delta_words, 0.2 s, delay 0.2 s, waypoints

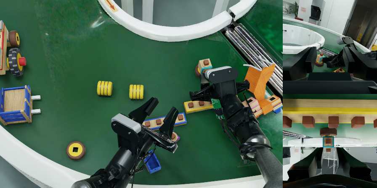R 197 956 518, -19 50 85, -97 0 -22, 29. L 57 825 365, 57 -6 82, 78 -28 -56, 46. Camera 1019, 0 90 43, 100 0 0

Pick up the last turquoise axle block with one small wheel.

R right 2 up 1 cw 1 close 1 L up 1 tipaway 0 open 1
